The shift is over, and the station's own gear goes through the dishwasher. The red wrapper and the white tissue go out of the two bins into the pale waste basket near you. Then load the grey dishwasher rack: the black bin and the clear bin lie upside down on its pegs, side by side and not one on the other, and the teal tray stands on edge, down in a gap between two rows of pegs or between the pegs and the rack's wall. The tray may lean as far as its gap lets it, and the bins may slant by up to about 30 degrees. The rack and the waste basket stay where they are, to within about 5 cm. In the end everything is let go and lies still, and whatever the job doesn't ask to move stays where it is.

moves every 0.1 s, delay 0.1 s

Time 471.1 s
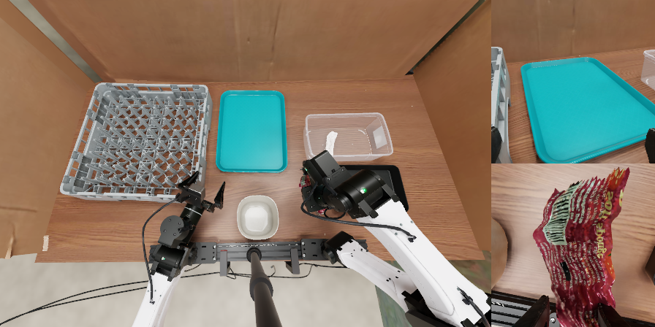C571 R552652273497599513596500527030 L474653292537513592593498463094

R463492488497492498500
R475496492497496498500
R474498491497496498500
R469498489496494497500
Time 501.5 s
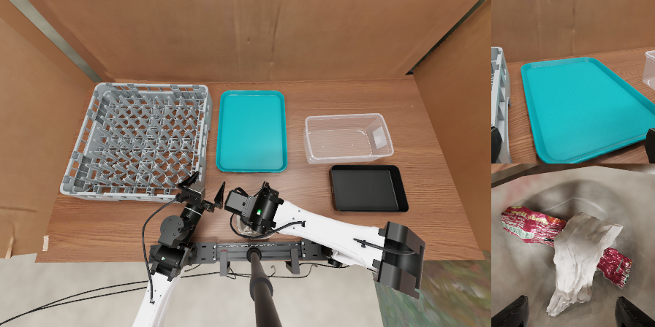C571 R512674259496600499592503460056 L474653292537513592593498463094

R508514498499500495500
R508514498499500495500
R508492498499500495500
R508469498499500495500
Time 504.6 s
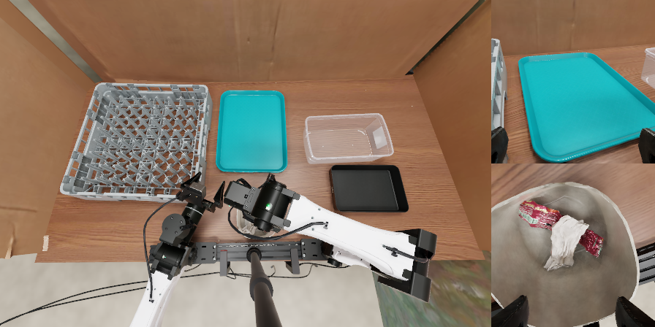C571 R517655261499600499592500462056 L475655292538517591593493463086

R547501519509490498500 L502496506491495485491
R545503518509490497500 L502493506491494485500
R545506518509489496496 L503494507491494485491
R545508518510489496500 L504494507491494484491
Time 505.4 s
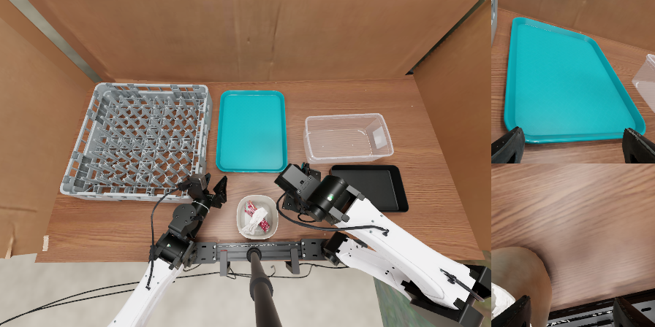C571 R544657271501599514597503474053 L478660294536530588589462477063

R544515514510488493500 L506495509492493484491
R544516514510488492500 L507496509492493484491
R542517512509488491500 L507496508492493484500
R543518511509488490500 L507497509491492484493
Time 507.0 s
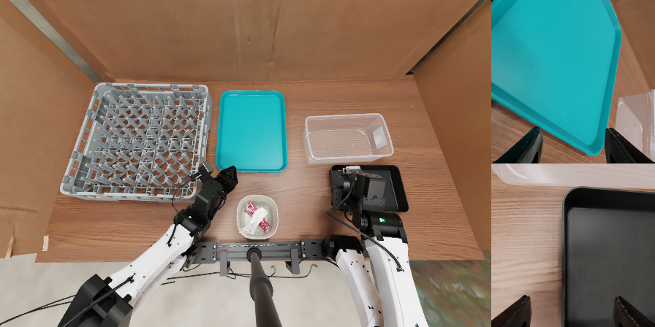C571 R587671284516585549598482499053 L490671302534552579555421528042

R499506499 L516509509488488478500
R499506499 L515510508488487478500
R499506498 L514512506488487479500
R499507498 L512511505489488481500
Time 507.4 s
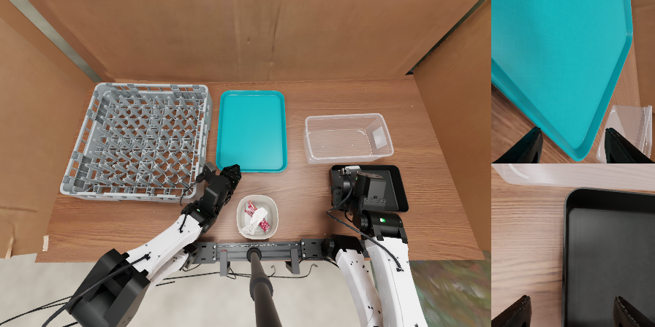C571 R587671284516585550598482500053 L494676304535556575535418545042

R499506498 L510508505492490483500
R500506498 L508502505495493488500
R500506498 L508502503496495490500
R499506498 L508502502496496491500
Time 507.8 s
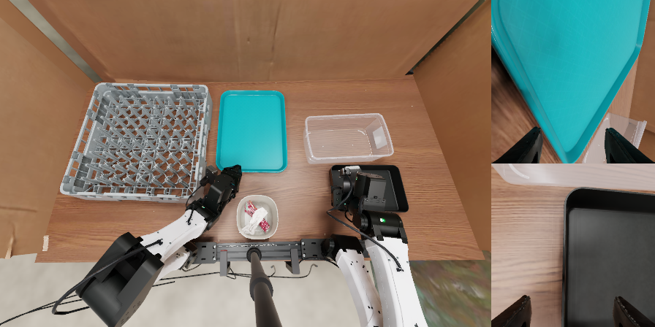C571 R587671284516585550598482500053 L496680304535558574518419555042

R499506498 L508503502496496491500
R499506498 L509504502496496491500
R499506498 L509504502496496491500
R499506498 L508504501496496492500
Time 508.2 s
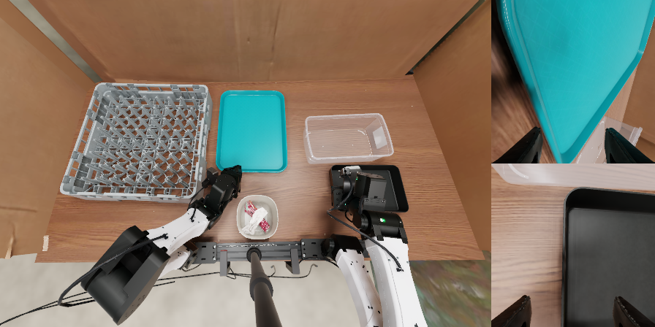C571 R587671284516585550598482500053 L496683304535559573510420559042

R499506498 L507501501498498494500
R499506498 L507498502499499496500
R499505499 L506498502
R500503500 L506498502
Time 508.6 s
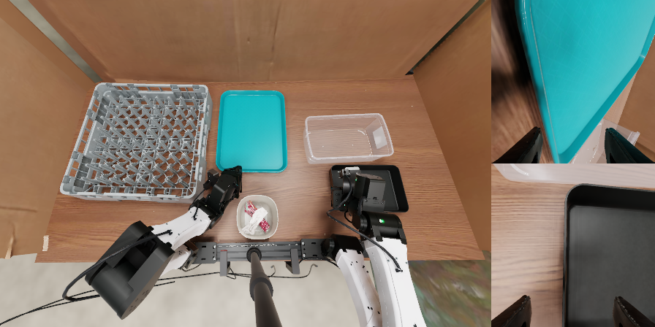C571 R587672284515585550598482500053 L497684304535559573504422562042

L505498502
L505497502
L505496502
L505497502
L506496502
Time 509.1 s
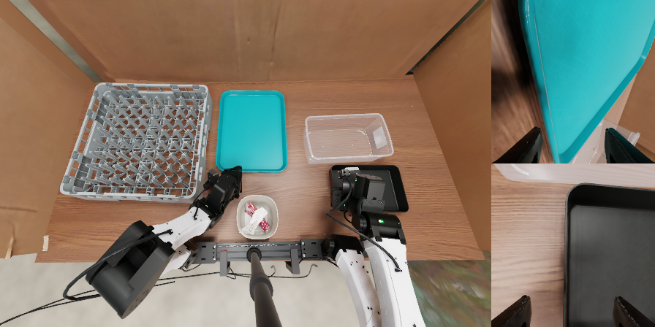C571 R587673284515585550598483500053 L497684304535559572504422562042

L506497502
L505497502
L505496502
L505497502
L505497502
L505497502
L505497502
L505497502
L505497502
L504498501
L502499500
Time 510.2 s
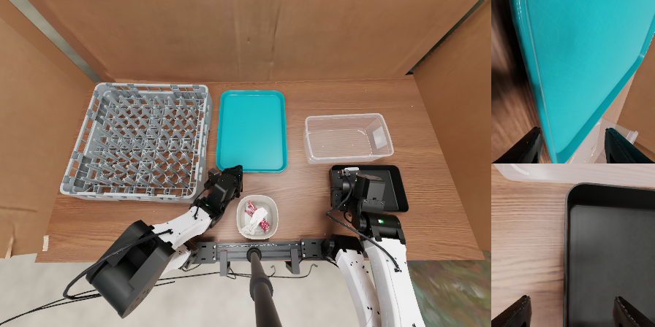C571 R587673284515585550598483500053 L498683305536559573503421562042

hold
hold
L501512502
L502523505
L499531503
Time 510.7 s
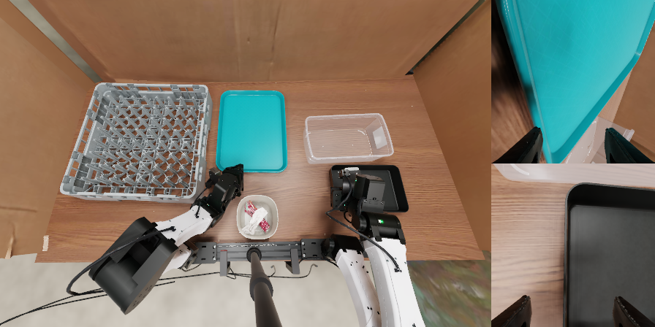C571 R587673284515585550598483500053 L499684306537556574502420560042

L496531500497501502500
L495523500498501502500
L493519501498501503500
L493513506498501503500
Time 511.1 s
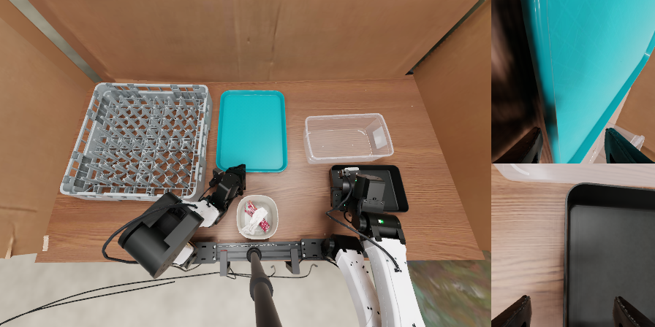C571 R587673284515585550598483500053 L501691308538557573502421561042

L494507511
L495505512499501502494
L496505510499501502494
L497506503499501503481
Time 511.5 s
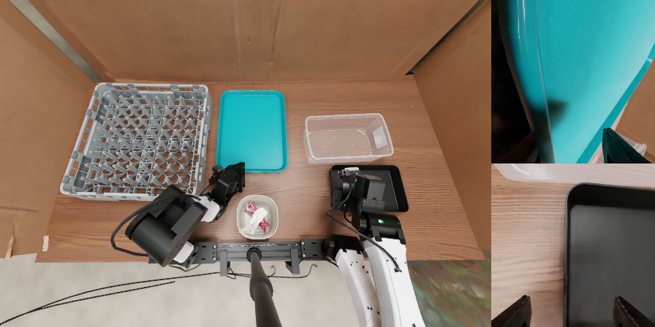C571 R587673284515585550598483500053 L500693312538557573501421561038

L497506498500501503484
L497504496501501502479
L496503495501500501486
L495502495501500502487
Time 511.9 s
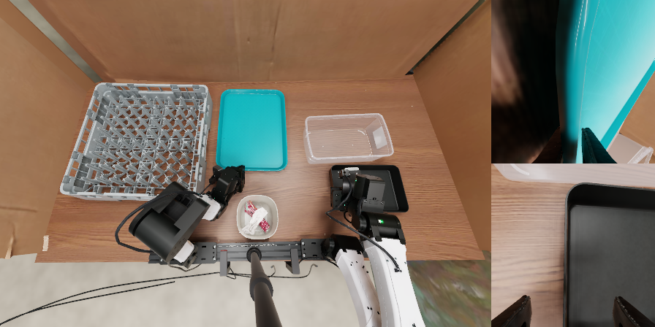C571 R587673284515585550598483500053 L500695311538559572502422563010

L495502495501500502493
L496501496501500502493
L496501496501500502493
L496501496
L496489496
L496476496
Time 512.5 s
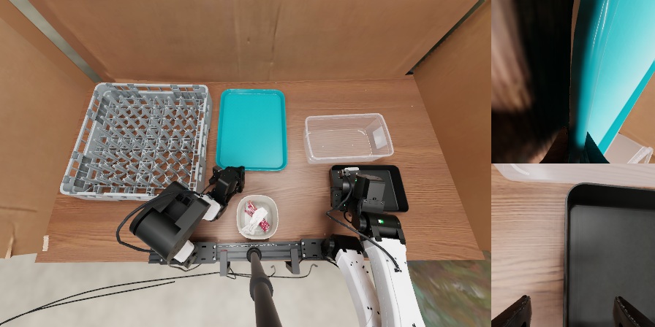C571 R587673284515585550598483500053 L500695311538559571502422563007

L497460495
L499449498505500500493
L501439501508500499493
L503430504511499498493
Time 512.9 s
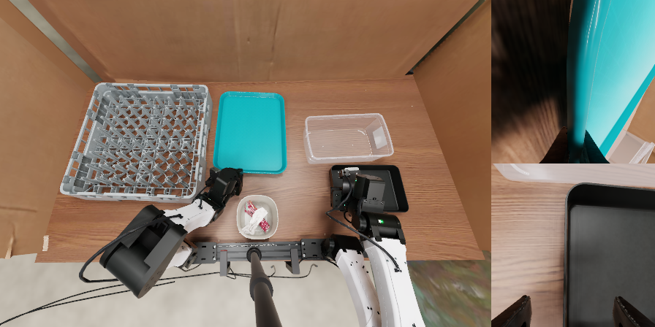C571 R587673284515585550598483500053 L498688306536565567506427568007

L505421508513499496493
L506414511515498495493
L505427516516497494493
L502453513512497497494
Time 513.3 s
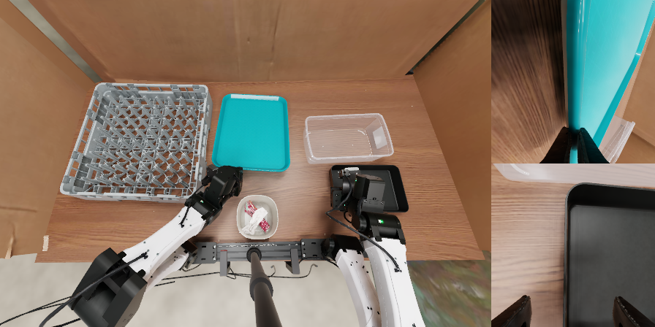C571 R587673284515585550598483500053 L499670305538561569506423564003

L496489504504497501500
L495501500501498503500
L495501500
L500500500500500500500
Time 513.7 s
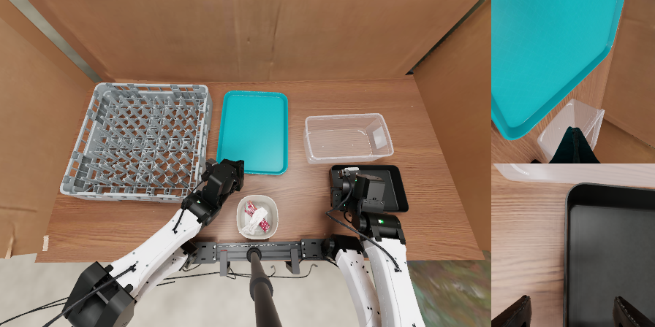C571 R587673284515585550598483500053 L500662307539555574503419559000

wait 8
L500505501
L501518501
L500535500498501501500
L495556493495501504500
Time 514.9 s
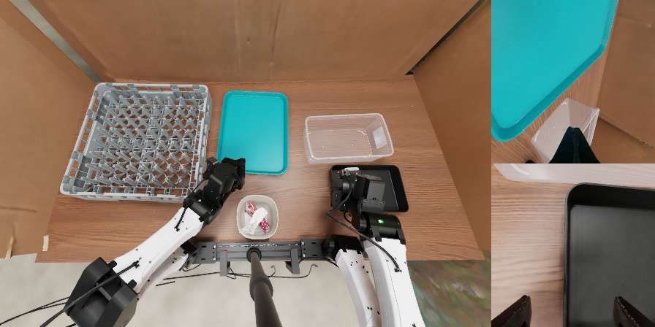C571 R587673284515585550598483500053 L502662309540552575501418557000

L491564487493501505500
L489557485494501505500
L489541485495501504500
L491525489496501503500
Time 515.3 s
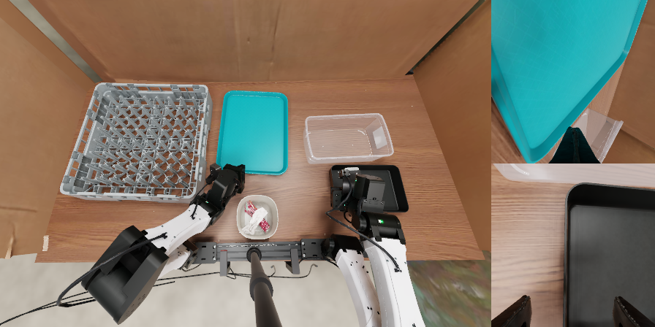C571 R587673284515585550598483500053 L501678307539556573502420560000

L494513492498501503500
L495509494
L494509494
L494509494
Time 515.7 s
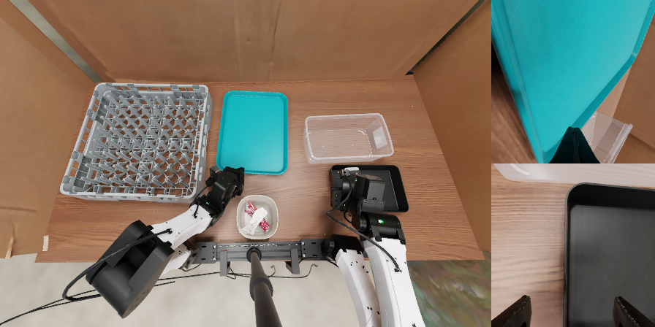C571 R587673284515585550598483500053 L500681306539557572503421561000

L494509494
L494509494
L494509494
L494509494
L494509494
L495507496
L497504498
L499502499
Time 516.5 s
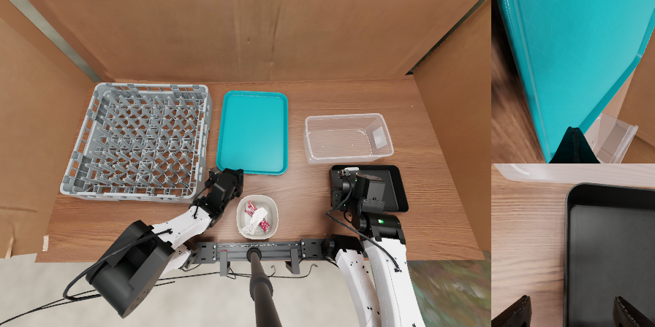C571 R587673284515585550598483500053 L499683305538558572505421561000

hold
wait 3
L499501499500500500540
L499500500500500500540
L500500500500500500523
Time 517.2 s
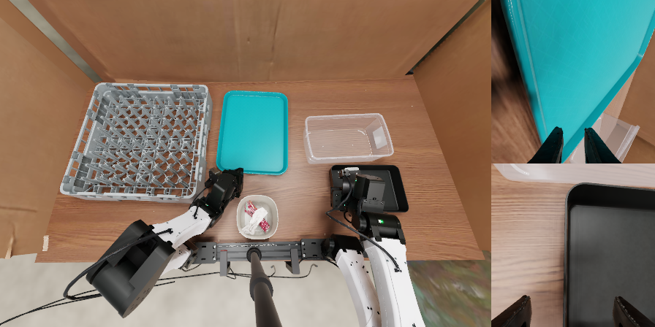C571 R587673284515585550598483500053 L499683305538558572505421561027

hold
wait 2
L498511501500501500500
L497522502500502500500
L496530501498502501500
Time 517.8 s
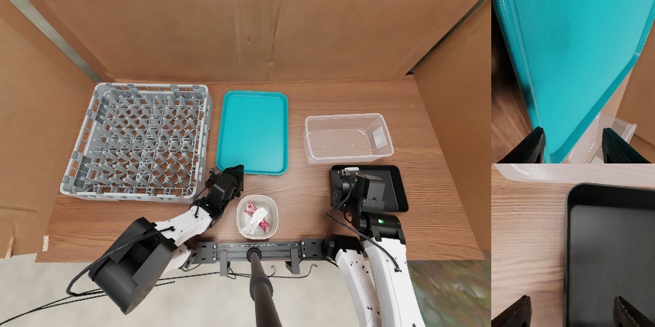C571 R587673284515585550598483500053 L499684306539556573504420560039

L496529500497502502500
L498519504
L499514507
L500506511
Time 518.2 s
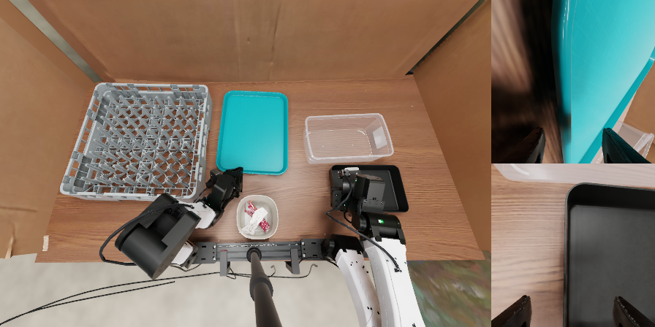C571 R587673284515585550598483500053 L498692306540558571506421561039

L501503515
L501503511
L501503511
L501503511
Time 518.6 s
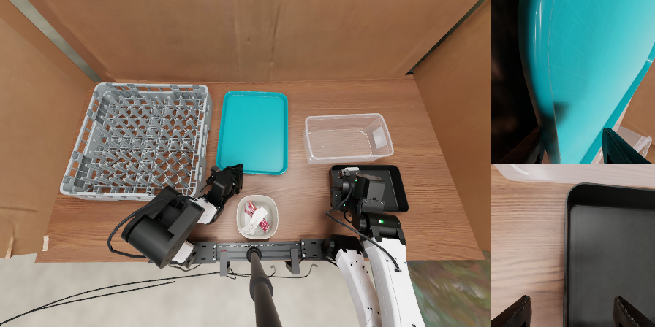C571 R587673284515585550598483500053 L498693310540557572506420560039

L501503511
L500504505498500500483
L499505500498500500483
L499504498499500500476
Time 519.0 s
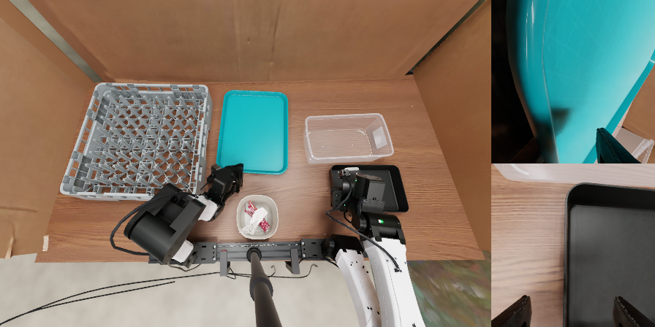C571 R587673284515585550598483500053 L499694311541558570507421561027

L499502497500499500484
L500500499501499499487
L501497502502499499493
L501497502502499499493
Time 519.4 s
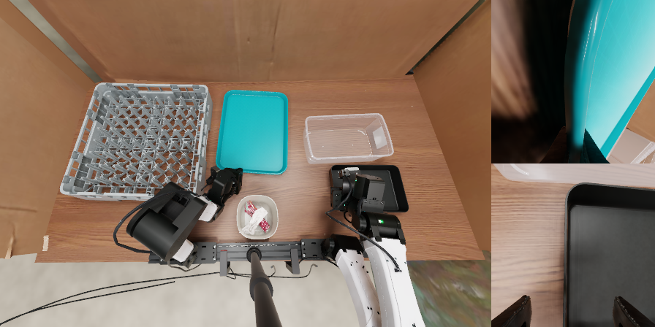C571 R587673284515585550598483500053 L498696309540560569507422563007

L501496502501500500493
L501497502
L501496502
L501496502
L501496502
L501496502
L501496502
L501496502
L501496502
L501496502
L501496502
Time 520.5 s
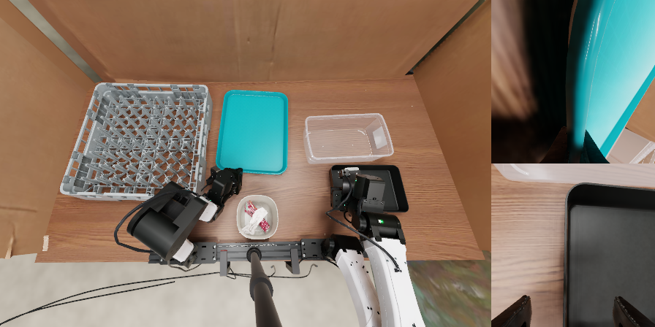C571 R587673284515585550598483500053 L498696309540560569507422563007

L501496503
L501496503
L501497503
L501497503
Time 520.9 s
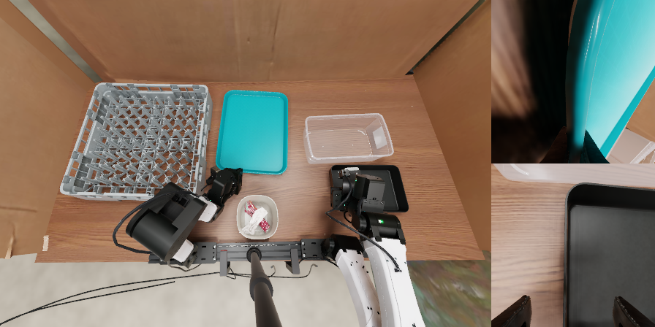C571 R587673284515585550598483500053 L498696309540560569507423563007

L501497503
L501497503
L501497503
L501497503
L501497503
L501497503
L501497503
L501497503
L501497502
L501497502
L501497502
L501497502
L501492502503500499493
L501487502505499499493
L501482502507499499493
L501479502508499498493
L501481502507500498493
L500485502505499498493
